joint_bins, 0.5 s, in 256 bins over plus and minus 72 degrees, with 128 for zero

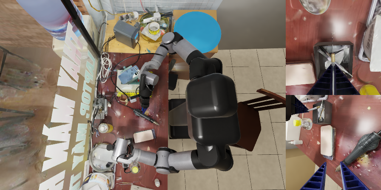R joints -41 -61 50 -118 -80 44 -47, 321 -33 162, 19 69 -70, 19 -72 -67, 30. L joints -51 20 -9 -67 19 106 -23, 449 236 90, -2 17 -99, 99 12 0, 6. Camera 322 78 1220, 0 -22 -98, -100 2 0

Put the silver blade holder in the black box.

128 128 128 128 128 128 128 73 129 127 127 133 127 122 128 0
